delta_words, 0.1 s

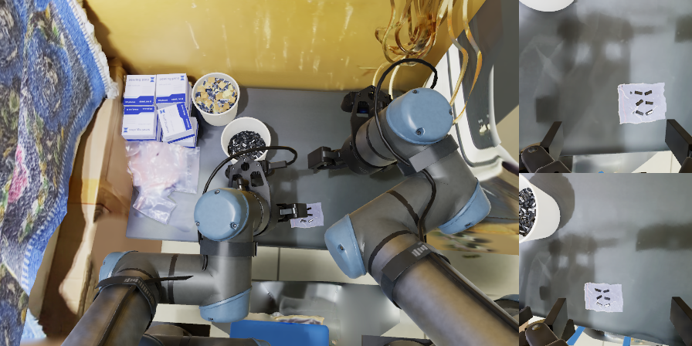R 132 856 296, -22 97 10, 97 22 4, 88. L 14 942 228, 28 93 22, 96 -29 4, 88. Camera 1014, -2 95 32, 100 2 0

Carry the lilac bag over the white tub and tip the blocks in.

R right 3 down 64 near 32 tipnear 5 ccw 2 tipleft 6 L right 0 tipaway 0
